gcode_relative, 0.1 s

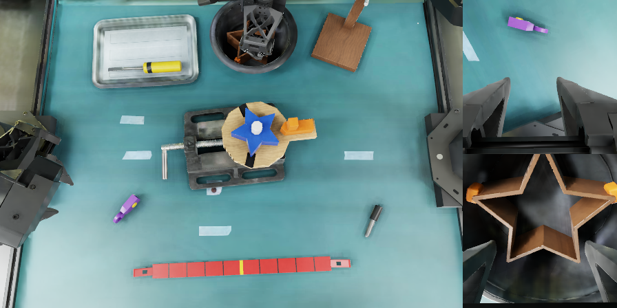R 251 -52 49, -3 -3 -100, 96 -27 -2, 72. L -86 266 182, -11 -23 -97, -92 39 1, 40. Camera -139 0 674, 23 2 -97, 0 -100 -2

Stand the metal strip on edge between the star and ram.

T1 G91 G1 X-5.5 Y-0.3 Z17.1 A0.0 B0.1 C0.3 S72.2
